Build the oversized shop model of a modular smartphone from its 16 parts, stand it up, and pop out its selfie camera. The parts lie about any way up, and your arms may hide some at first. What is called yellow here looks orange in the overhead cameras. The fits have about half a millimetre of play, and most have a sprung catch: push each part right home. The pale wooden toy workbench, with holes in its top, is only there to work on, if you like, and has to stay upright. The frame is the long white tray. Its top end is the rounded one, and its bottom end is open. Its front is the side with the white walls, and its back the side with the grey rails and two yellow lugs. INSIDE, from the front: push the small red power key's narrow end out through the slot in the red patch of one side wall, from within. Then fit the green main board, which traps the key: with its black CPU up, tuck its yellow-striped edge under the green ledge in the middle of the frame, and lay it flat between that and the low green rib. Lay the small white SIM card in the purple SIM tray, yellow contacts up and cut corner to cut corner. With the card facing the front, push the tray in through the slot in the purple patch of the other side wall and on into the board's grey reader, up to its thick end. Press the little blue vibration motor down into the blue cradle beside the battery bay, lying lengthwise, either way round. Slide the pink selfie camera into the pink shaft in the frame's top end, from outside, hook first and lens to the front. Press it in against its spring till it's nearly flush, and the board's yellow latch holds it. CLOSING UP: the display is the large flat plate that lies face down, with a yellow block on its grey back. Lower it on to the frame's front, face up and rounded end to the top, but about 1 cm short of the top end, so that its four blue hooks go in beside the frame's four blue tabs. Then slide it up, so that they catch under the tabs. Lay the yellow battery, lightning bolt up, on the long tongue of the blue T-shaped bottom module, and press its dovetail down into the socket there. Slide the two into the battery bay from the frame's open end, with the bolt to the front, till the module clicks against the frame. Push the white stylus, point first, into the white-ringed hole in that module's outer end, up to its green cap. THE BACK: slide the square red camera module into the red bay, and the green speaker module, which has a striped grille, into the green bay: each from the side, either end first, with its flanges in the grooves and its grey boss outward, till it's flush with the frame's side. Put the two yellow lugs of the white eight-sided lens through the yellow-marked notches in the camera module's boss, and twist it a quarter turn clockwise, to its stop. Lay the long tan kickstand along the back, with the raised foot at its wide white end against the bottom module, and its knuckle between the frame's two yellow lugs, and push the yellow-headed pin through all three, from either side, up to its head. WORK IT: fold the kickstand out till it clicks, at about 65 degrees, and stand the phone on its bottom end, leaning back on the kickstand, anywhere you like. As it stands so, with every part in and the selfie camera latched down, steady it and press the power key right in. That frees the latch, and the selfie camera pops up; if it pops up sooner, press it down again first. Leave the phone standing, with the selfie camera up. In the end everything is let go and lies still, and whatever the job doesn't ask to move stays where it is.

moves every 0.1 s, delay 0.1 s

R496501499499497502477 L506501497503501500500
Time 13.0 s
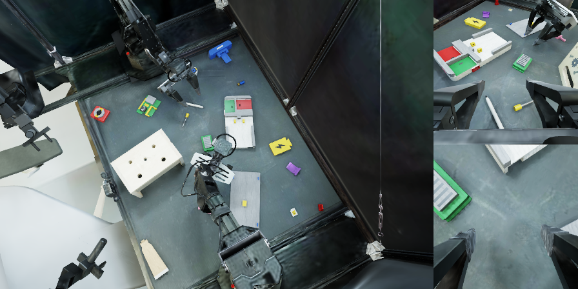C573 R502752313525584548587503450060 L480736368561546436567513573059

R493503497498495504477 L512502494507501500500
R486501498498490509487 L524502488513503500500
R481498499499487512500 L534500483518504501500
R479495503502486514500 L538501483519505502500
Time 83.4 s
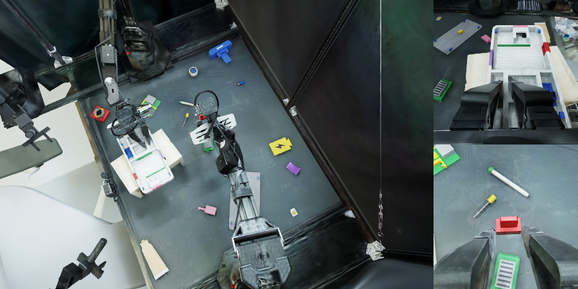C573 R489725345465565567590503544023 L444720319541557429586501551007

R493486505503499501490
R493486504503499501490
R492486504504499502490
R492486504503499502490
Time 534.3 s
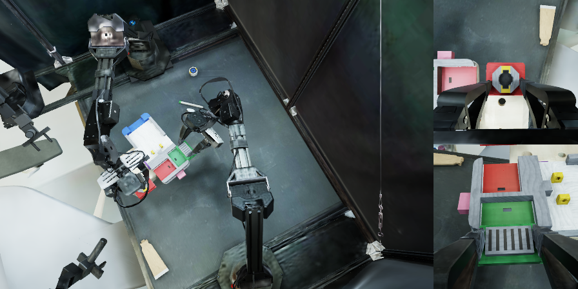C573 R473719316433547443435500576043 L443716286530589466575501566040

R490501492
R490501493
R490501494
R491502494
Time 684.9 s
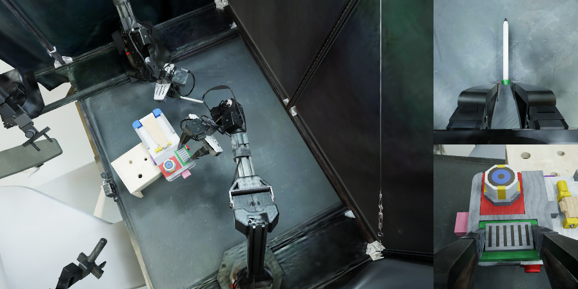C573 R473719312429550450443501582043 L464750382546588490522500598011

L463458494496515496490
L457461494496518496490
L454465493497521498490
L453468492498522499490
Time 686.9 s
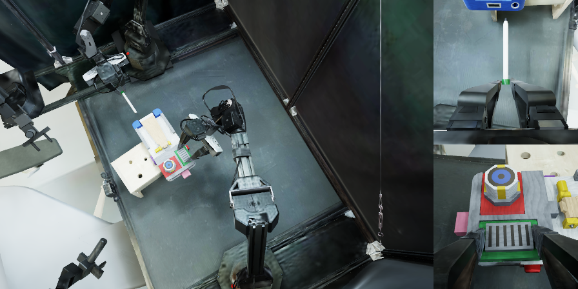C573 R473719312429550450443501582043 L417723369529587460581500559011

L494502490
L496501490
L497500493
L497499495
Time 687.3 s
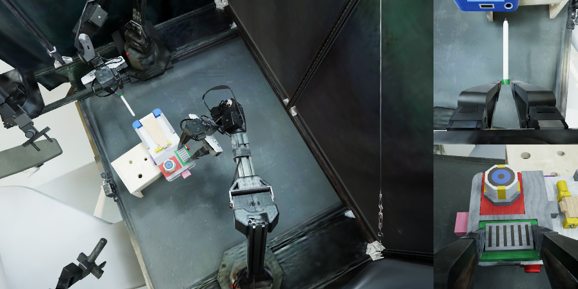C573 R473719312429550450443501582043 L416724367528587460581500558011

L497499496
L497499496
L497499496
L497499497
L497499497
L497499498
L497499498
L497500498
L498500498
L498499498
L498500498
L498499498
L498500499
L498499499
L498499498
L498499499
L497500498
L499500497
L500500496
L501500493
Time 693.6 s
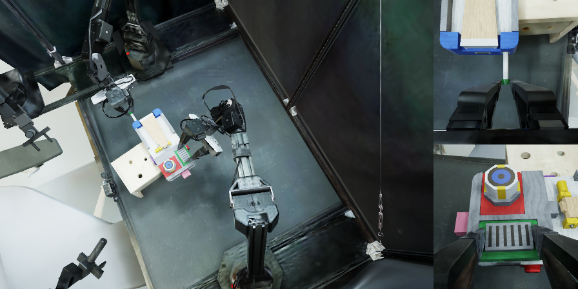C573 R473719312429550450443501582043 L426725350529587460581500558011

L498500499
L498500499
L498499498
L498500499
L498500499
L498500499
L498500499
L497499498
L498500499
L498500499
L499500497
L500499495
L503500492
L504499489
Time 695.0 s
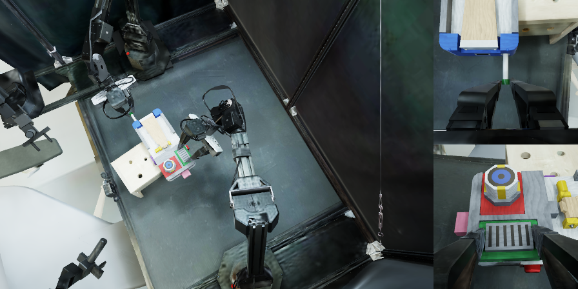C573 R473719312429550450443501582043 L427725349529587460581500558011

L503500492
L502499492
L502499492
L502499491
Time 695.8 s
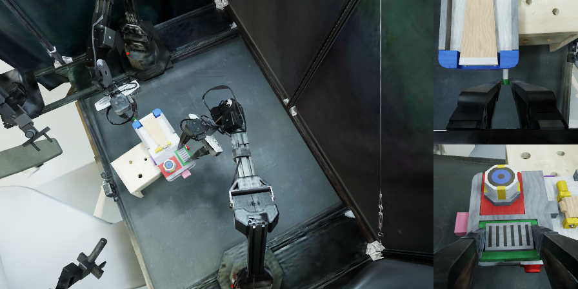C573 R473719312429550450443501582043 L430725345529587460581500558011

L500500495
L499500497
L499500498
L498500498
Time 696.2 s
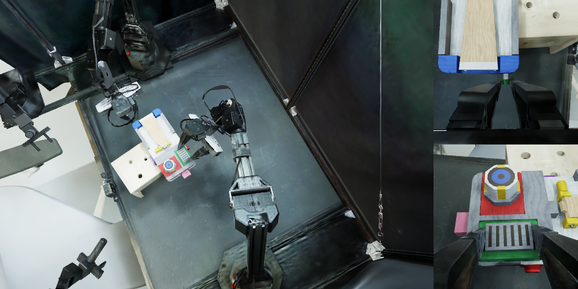C573 R473719312429550450443501582043 L431725343529587460581500558011

L498500498
L498500499
L498500499
L498500499
L498500499
L498500499
L498500499
L497500499
L498500499
L498501499
L498500499
L498500499500501501514
L497499498500501501510
L498499499499500501507
L499498499
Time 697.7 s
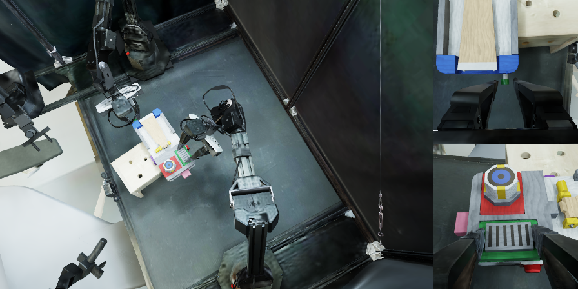C573 R473719312429550450443501582043 L431725343528587460582500558021

L498499499
L499498499
L497498501
L496499504
L493499508499500500480
L491500512500501500480
L491501510500501500490
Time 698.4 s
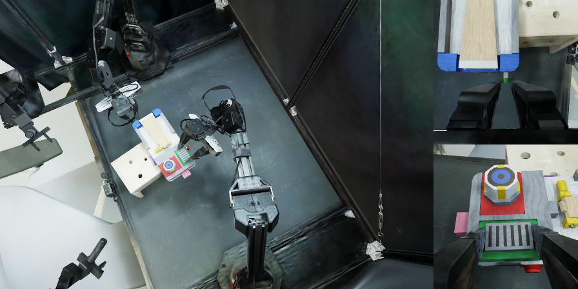C573 R473719312429550450443501582043 L430725344528587460581501559011

L493500507500501500490
L494501505500501500490
L494500503
L496501502
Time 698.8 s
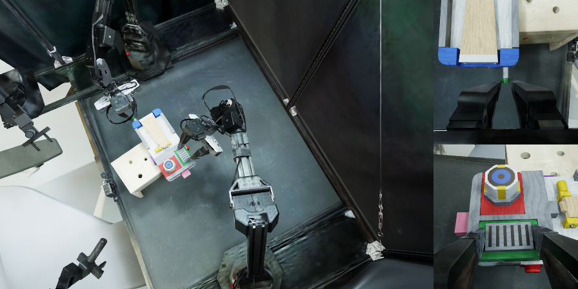C573 R473719312429550450443501582043 L429725346528587460581500558011

L497501501
L498501499
L499501498
L500501496
L500500495
L501499494
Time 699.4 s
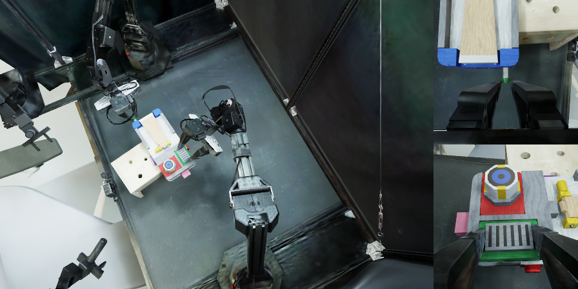C573 R473719312429550450443501582043 L429725345528587460581500558011

L501499494
L501500495
L501500495
L500500496
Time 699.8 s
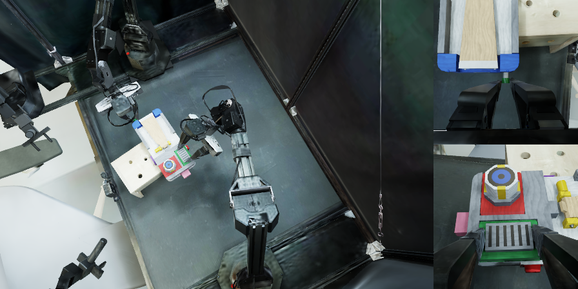C573 R473719312429550450443501582043 L430725344528587460581500558011

L499500497
L498500498
L498500498
L498500498
L498500499
L498500499
L498500499
L498499499
L498500499
hold
L499500499
L499500498
L500499497
L500500497
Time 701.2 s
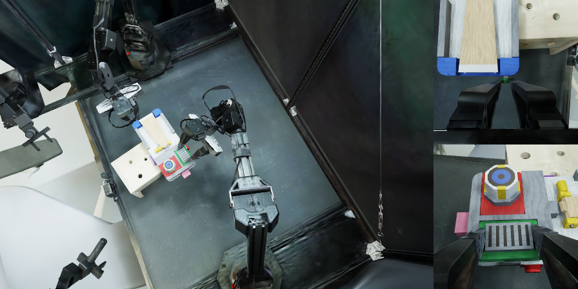C573 R473719312429550450443501582043 L431725343528587460581500558011

L500499497
L498500498
L498500499
hold
hold
hold
L499499499
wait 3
L498500499
hold
L500500498
L500499498
L501499497
L501499496
L501500497
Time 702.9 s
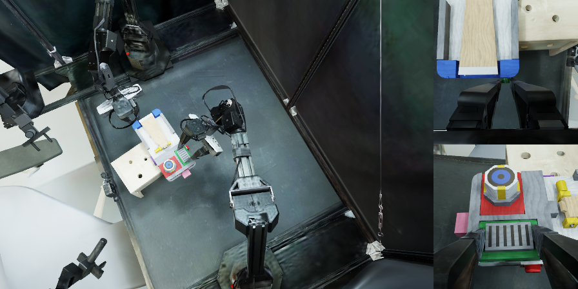C573 R473719312429550450443501582043 L431725342528587460581501558011

L501500497
L501500498
L501500498
L501499498
L501500498
L501500498
L501500498
L501500498
L502500499
hold
hold
L501500498
L501500498
L502499499
hold
L501499498
L502499499
hold
hold
hold
L502499499
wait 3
L501500499500501499514
L501500499500500499511
L501499499500500500508
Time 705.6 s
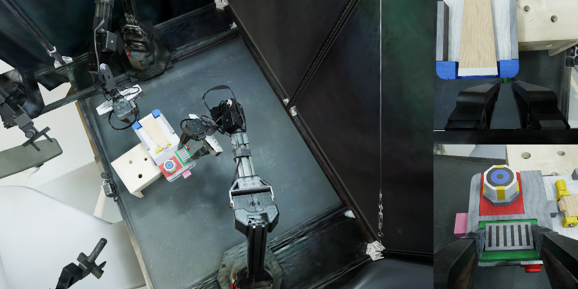C573 R473719312429550450443501582043 L431725341528587460582501557017

hold
hold
hold
L499498504
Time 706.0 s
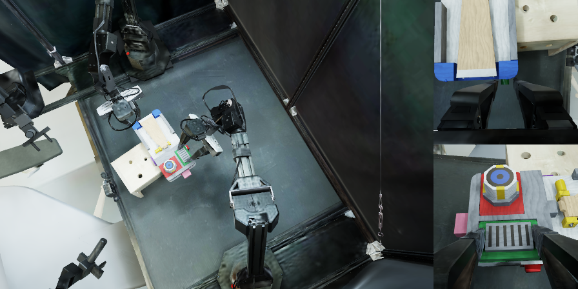C573 R473719312429550450443501582043 L431726341527587460582500557021

L497498506
L495498508
L494500510
L492501511
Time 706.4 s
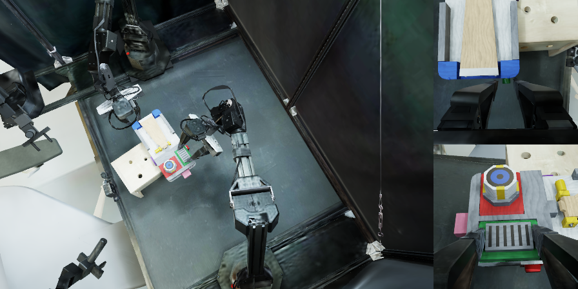C573 R473719312429550450443501582043 L431725341528587460582501558021

L493503511
L495503510
L495503509
L495503508
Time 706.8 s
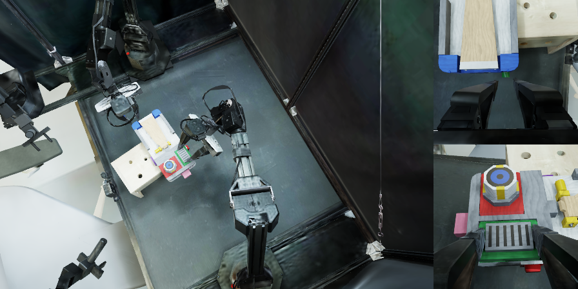C573 R473719312429550450443501582043 L430724343528587459582501558021

L497503506
L497503506501500500479
L498503505501500500479
L497504505501500500492
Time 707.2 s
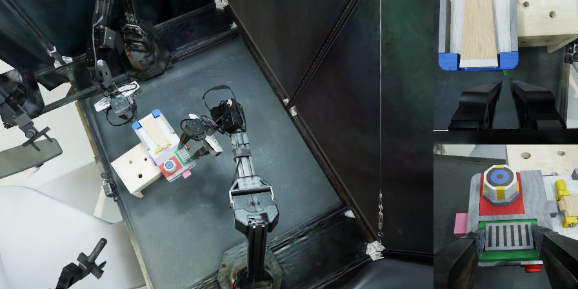C573 R473719312429550450443501582043 L430724344528587459582501558005

L497504505
L498504506
L497504505
L497504505
L497503505
L497503505
L497503505
L497503505
L497503505
L497503505
L497503505
L497503505
L497503505
L497503505
L497503505
L497503505
L497504505
L497503505
L497503505
L497502504
L497502504
L497502504
L498503505
L497503505
L497503505
L497502504
L497503504
L498503504
L500503502
L501502500
L502503500
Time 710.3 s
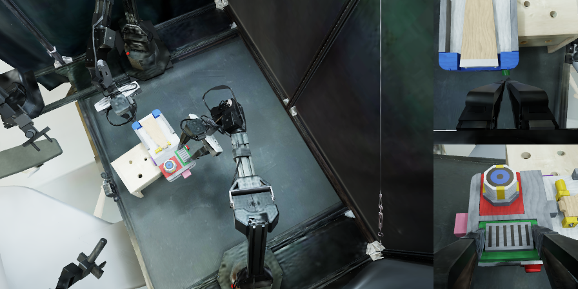C573 R473719312429550450443501582043 L430725344528587459582501558000

L503502499
L502501498
L502502498
L501500498
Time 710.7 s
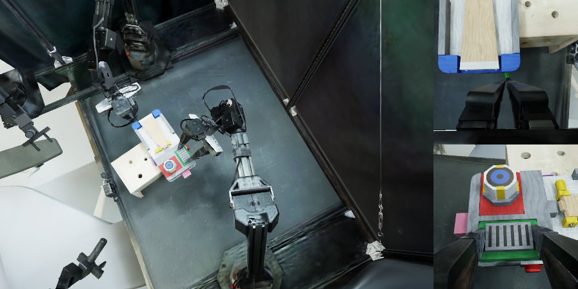C573 R473719312429550450443501582043 L430725343528587460582501558000

hold
hold
L502499499
L502499499
L502499499
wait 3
L502499499
L503499499
L504499498
L505500498
L506500498
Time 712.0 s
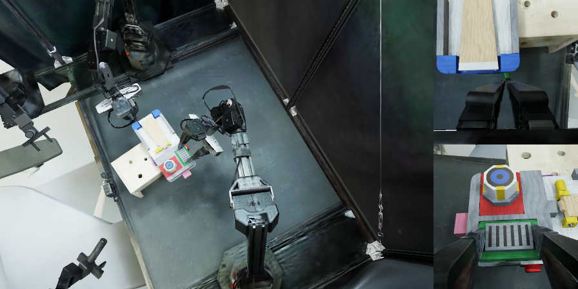C573 R473719312429550450443501582043 L430725343527588460582501557000

L506499499
L506499499
L507500499
L506499499
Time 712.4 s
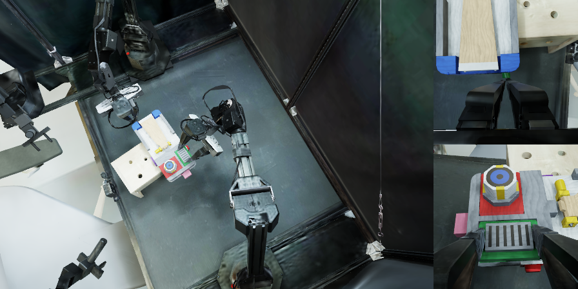C573 R473719312429550450443501582043 L430725342526588460582501557000

L506499500
L507499499
L506500499
L506499499
L506499499
L506499499
L506499499
L506499499
L506499499
L506500500
L506500500
L506499500
L506499499
L506500500
L507500499
L507500499
L509499498
L510500498
L511499498
L511498497
L511499498
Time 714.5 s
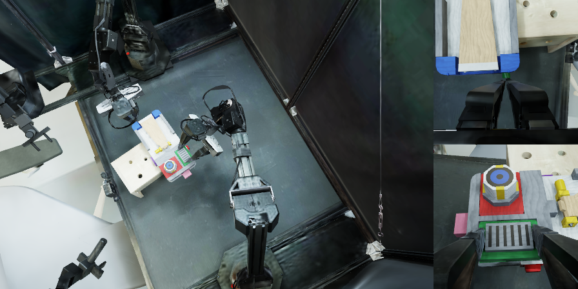C573 R473719312429550450443501582043 L430726342526588460583502556000

L512499498
L512499498
L511498497
L511498497
L511498497
L511498497
L512499498
L511499498
L511499498
L512499498
L511498497
L511498497
L512499498
L512499498
L512498497
L511499498
L511499498
L511498497499498498500
L512499498
L509498500
L507497501
L502497505500499499500
L498496508
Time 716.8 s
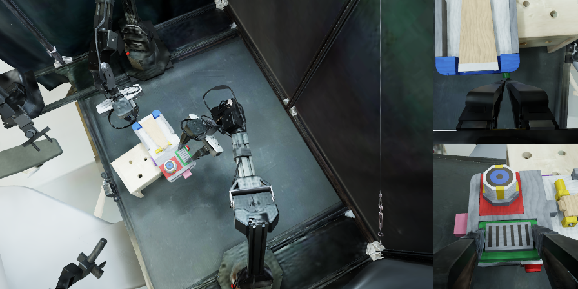C573 R473719312429550450443501582043 L430726342525588460582502556000

L496488509500501499500
L493482510
L494475508
L494470505499501499500
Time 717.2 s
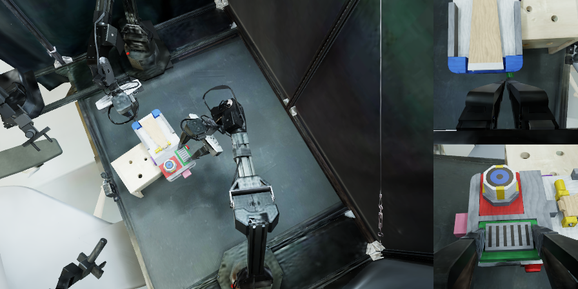C573 R473719312429550450443501582043 L431721344527587460582501558000

L501475500495499495540
L507482495491499491540
L512488490487499489540
L514493489486499487526
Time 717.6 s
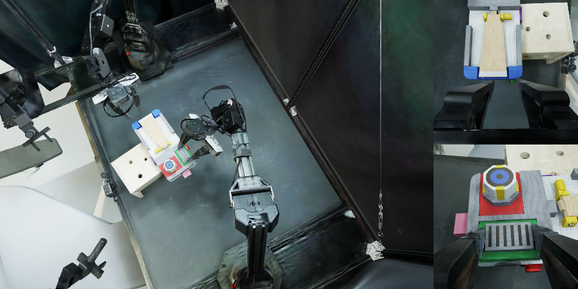C573 R473719312429550450443501582043 L434712343534581453580500560037

L515498490487500488513
L515500489487501488505
L517504488487502489500
L519506488488503490500
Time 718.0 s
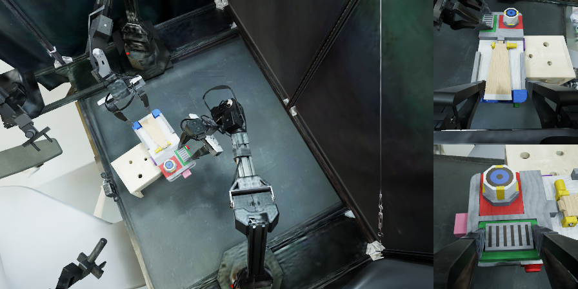C573 R473719312429550450443501582043 L441709337546565440579501562057

L514508493493502493500
L511511495496502495500
L509513495498502496500
L508513496499501497500
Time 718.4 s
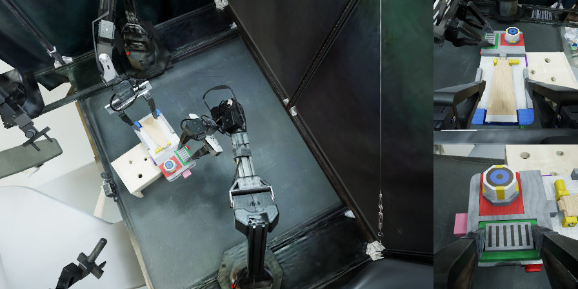C573 R473719312429550450443501582043 L447709333549554432580503560057

L505515498
L502515499
L501514501
L501514501
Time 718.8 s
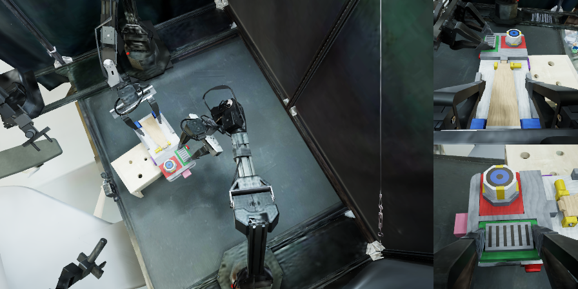C573 R473719312429550450443501582043 L449712331550552431580503560057

L501514502
L500514502
L501512502
L500511503
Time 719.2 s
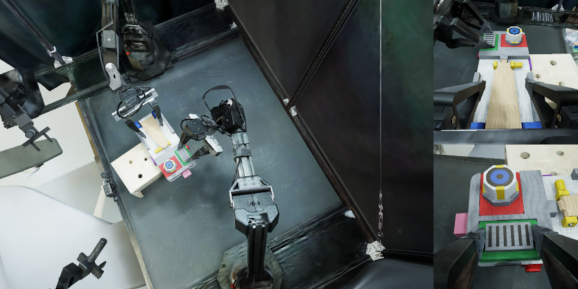C573 R473719312429550450443501582043 L450714329550552430580502559057

L499509504
L499507505
L498507505
L497507505
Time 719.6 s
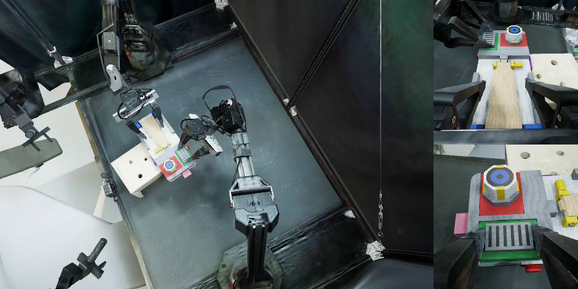C573 R473719312429550450443501582043 L450715329550552430581502559057

L498507506
L498507505
L498507506
L498506505
L498507505
L498506505
L498506505
L498507505
L498506505
L498506505
L498509505
L498510505
L498513505
L498514505
L498515505
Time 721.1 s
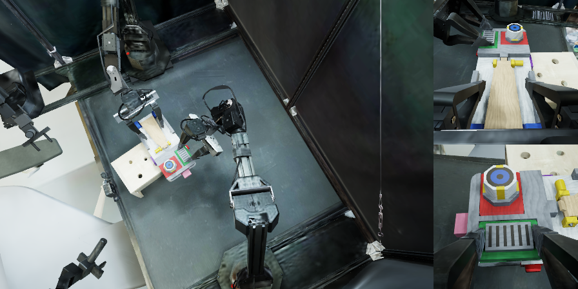C573 R473719312429550450443501582043 L450717329550552430580503559057

L498513506
L499512506
L498512506
L499510505
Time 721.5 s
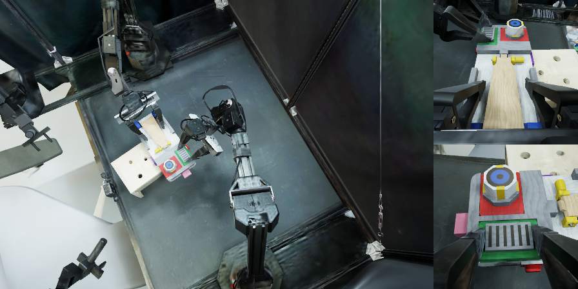C573 R473719312429550450443501582043 L450719329550552430581502559057

L499508506
L497507505
L498507506
L497507505
L498507506
L497507505
L498507506
L498507506
L497508506
L497507506
L497507505
L498507506
L498507506
L497507505
L498507505
L497507505
L498507505
L497508506
L497506505
L497507505502500500460
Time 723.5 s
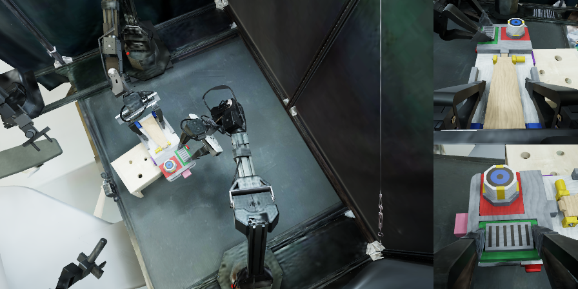C573 R473719312429550450443501582043 L451719329550552430580502559057

L497507506501500500460
L497507506501500500460
L498507506502500500460
L497507506502500500460
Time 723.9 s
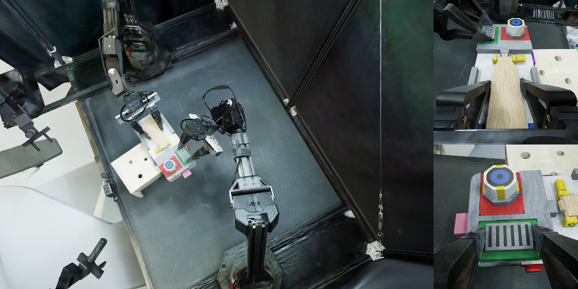C573 R473719312429550450443501582043 L451720329550551430580503559041

L497507506502500500460
L497507506
L497507506
L497506506
L497507505
L497507506
L498507506
L497507506
L497507506
L497507506
L497507506
L497507506
L497507506
L497506505
L498507506
L498508506
L497507506
L497506505
L497507506
L497508506
L497507506
L497507506
R500499500500500500517 L498507506
R500499500500500500517 L498507506
R501500500500500500515 L498506506
R500499500 L498507506
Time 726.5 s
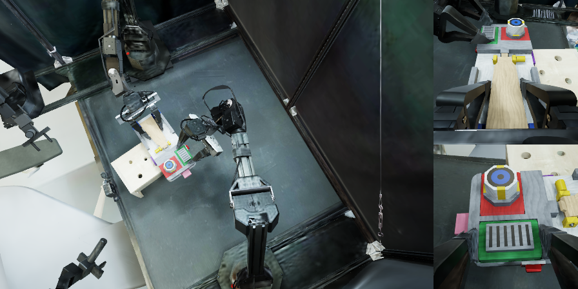C573 R473719312429550450443501582057 L451720329550551430581503559041

L497507506
L497507506
L497508506
R501496501 L497507506
R501491501 L497507506
R507485507 L497506505
R514480514 L497506506
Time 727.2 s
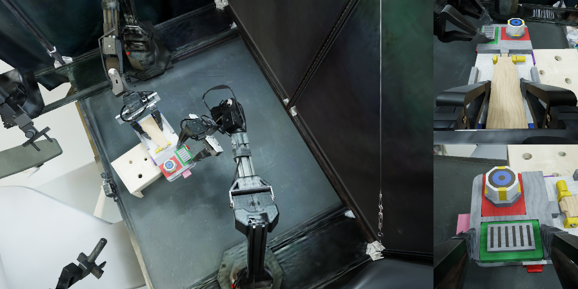C573 R473718312429550449442502582059 L451720329550551430581503559041

R524484523500502500494 L497506505
R531491529498504500494 L497506505
R525495522498503501500 L497507506
R517498517493507500500 L497506506
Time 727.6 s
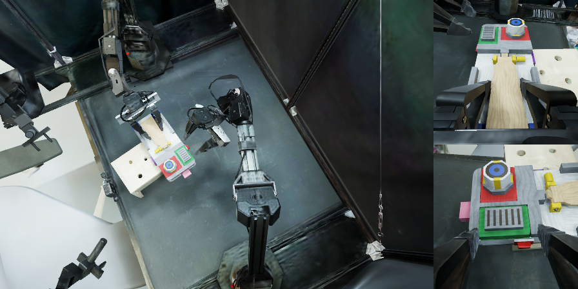C573 R480713319429550449443503582054 L451720329550551430581503559041

R510500514489510498500 L497507506
R507502514486512498500 L497507506
R508502514484513498500 L497506506
R508503514483514498500 L497507506
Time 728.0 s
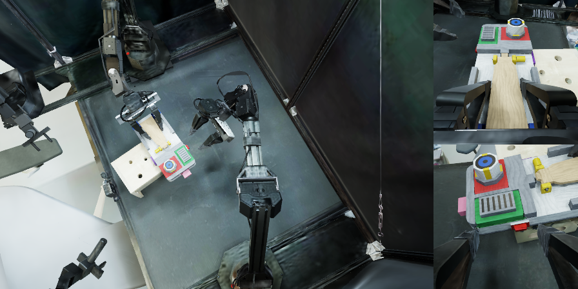C573 R483715322426545450453518586054 L451720329550551430581503559041

R507503513483513499500 L498507506
R506503512484513499500 L497507506
R505503512483512499500 L497507506
R504503512483512499500 L497507506
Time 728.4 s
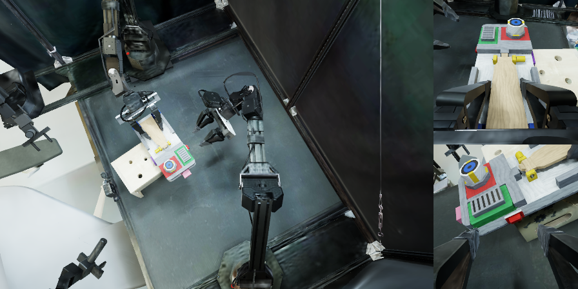C573 R484717325420537452467539586054 L451720329550551430581503559041

R504504511482512498500 L497507505
R503503511482512498500 L497507506
R503503511482512499500 L497507505
R502502509485509500500 L498507506
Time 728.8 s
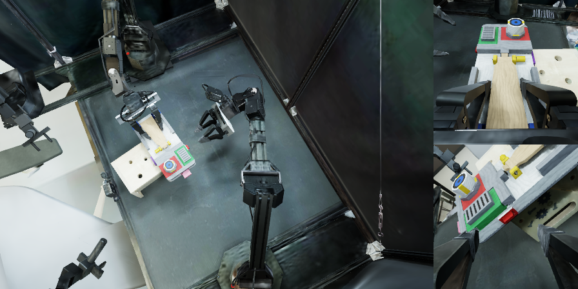C573 R484719327416530455480560577054 L451720329550551430581503559041

R502502507488507500500 L498506506
R502502506490506500500 L498507506
R502501506490506500500 L496506505
R501503506486507500500 L497507506
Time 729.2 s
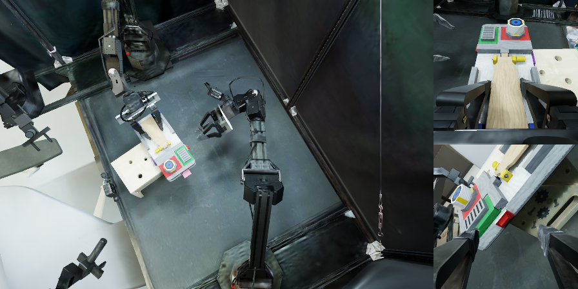C573 R484720328413525457487573567054 L451720329550551430581503559041

R500504506483508500500 L497506506
R500505507481509500500 L497507506
R499505506480509500500 L498506506
R499506506479508500500 L497507506
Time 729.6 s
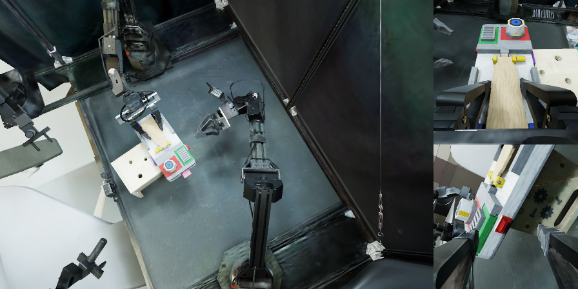C573 R482722329411518459494586551054 L451720329550551430581503559041

R498506505479508500500 L497507506
R497506505479507499500 L497507506
R497506504479506500500 L497506505
R495505504480506500500 L498507506
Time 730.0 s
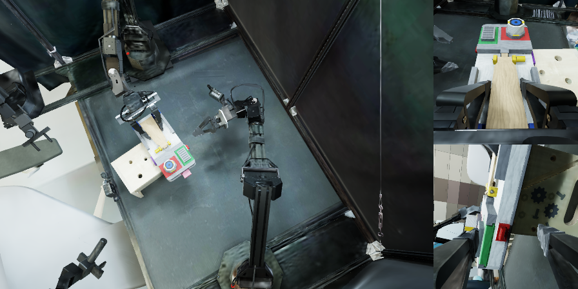C573 R481724329408510462500597525054 L451720329550551430581503559041

R494506503480505500500 L497507505
R492504501485504500500 L497507506
R489503499490503501500 L498506506
R489500499494502501500 L498506506
